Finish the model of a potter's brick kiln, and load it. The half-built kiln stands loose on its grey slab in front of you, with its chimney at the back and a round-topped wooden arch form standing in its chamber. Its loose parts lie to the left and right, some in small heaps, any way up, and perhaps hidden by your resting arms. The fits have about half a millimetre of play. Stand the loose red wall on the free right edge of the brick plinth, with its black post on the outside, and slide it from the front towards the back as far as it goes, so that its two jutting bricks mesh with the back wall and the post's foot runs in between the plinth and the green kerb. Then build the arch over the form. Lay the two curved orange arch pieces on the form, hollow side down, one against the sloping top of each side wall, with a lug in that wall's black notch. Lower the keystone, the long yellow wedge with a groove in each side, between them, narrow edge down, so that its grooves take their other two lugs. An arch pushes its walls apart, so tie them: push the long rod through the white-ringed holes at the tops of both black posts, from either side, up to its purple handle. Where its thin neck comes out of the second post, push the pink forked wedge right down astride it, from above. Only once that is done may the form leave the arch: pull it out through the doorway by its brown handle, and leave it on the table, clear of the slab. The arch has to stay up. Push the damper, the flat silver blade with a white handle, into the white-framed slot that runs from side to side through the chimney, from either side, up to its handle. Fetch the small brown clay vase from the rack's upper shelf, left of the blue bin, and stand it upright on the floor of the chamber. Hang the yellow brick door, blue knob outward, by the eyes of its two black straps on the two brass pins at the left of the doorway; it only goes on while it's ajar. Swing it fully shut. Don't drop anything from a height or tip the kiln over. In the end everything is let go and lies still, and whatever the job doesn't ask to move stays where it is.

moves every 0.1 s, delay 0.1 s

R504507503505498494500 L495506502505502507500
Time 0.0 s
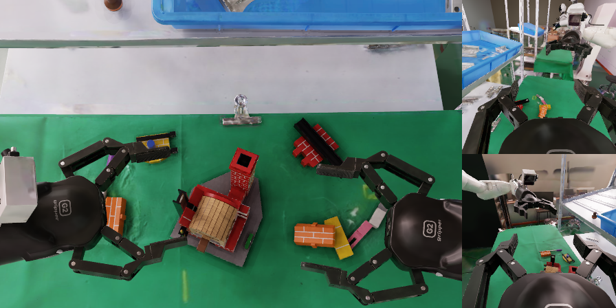C571 R519630275403512519519503598098e621623206 L494632280597510522522492403098e388623208

R508514506510497488500 L490513504511503513500
R513520511517493480500 L482521508518506521500
R516525513521490475500 L478528508521509526500
R517524516523488474500e499464534 L476527510522512528500
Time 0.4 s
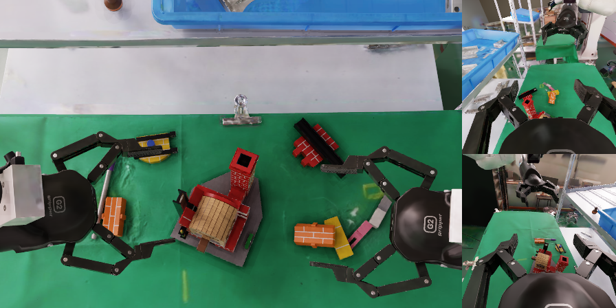C571 R523638277406530515510483598098e621619212 L490639282595527518515516402098e388618213

R517523515523486474500e497462531 L477529509521514528500e503467530
R520523517521484474500 L477528509520516527500e506465531
R518522518520482475500 L476529509518517526500
R515524516519480476500 L477528509517520526500
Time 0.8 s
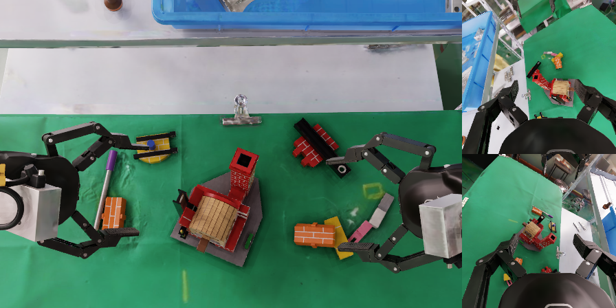C571 R531652283423563509473455585098e617604227 L479652286579560512477547415098e391604227

R516524516518478476500 L477529509516522526500
R517524516516477477500 L476528510515523525500
R516522518515476477500 L475528509513524525500
R515523516514474478500 L476527510511525524500
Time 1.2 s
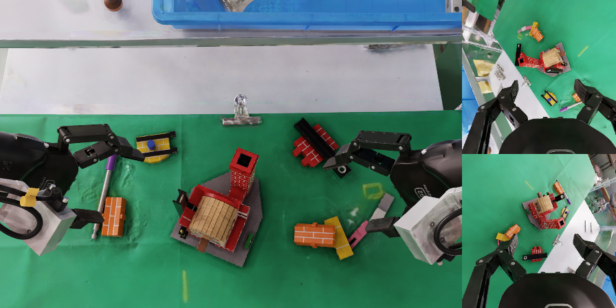C571 R539664288446584503433454558098e609592239 L469664289556583505434548442098e399592239

R515524515512472478500 L476527510510527524500
R515526515510471478500 L475528509509529523500
R514526515509470478500 L476528510507530523500
R511521512506475483500 L480523508504524518500
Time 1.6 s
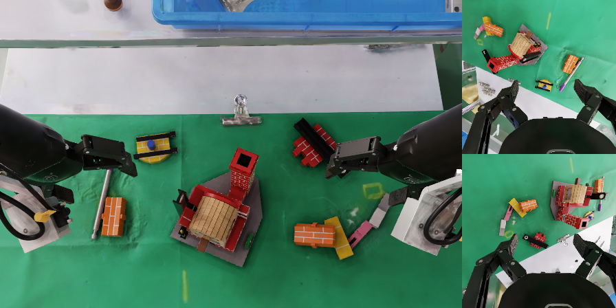C571 R547675293474597501405474517098e596584248 L459676293527596500405527483098e410583248

R508517509504481487500e474486512 L485517506503519514500
R504509504502491493500e487488505 L490508503502509507500e510490505
R498500503501497498500 L498502502501503502500e503491501
R498498502 L500499502
